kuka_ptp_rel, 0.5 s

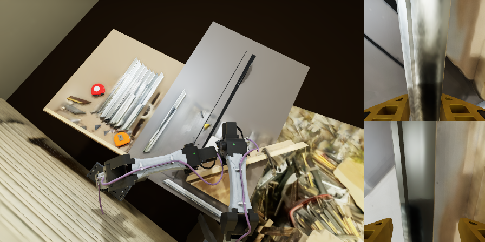R joints 31 139 127 -78 5 72, 411 -74 64, 5 -6 -100, -66 -76 2, 56. L joints -43 118 93 -66 0 -3, 283 45 62, -2 1 -100, -65 -76 0, 22. Camera 225 40 1017, 21 14 -97, 55 -83 0

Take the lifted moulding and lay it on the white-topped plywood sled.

R: PTP_REL {A1 0.07, A2 -0.04, A3 -0.34, A4 0.19, A5 0.09, A6 0.07}
R: GRIP(56.3)
L: GRIP(0.0)
